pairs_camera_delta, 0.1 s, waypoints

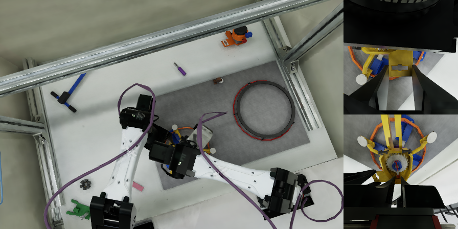R 36 158 840, 13 0 99, 82 56 -11, 17. L -18 116 846, 28 35 89, -53 83 -16, 37. Camera 956, 0 -19 -98

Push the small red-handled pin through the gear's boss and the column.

R: position x=+2 y=-3 z=+6 rotation rx=-0.1 ry=+0.0 rz=-0.1 grip=-1 | L: position x=+0 y=-1 z=+0 rotation rx=+0.0 ry=+0.1 rz=-0.4 grip=-37
